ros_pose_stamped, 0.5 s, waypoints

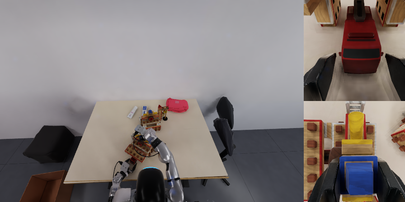R 366 73 167, 24 44 -86, 88 -48 0, 31. L 236 141 21, 83 -47 -31, -49 -87 -1, 62. Camera -61 -8 1004, 70 1 -72, 2 -100 1
right_pose: {position: {x: 0.3658, y: 0.0733, z: 0.1666}, orientation: {x: -0.830, y: -0.492, z: -0.225, w: 0.134}}
right_gripper: {position: 0.0312}
left_pose: {position: {x: 0.2363, y: 0.1412, z: 0.0208}, orientation: {x: 0.781, y: -0.208, z: 0.570, w: 0.147}}
left_gripper: {position: 0.0617}

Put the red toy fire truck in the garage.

right_pose: {position: {x: 0.3644, y: 0.0749, z: 0.1689}, orientation: {x: -0.828, y: -0.494, z: -0.226, w: 0.139}}
right_gripper: {position: 0.0000}
left_pose: {position: {x: 0.2037, y: 0.1705, z: 0.0448}, orientation: {x: 0.764, y: -0.295, z: 0.565, w: 0.094}}
left_gripper: {position: 0.0450}
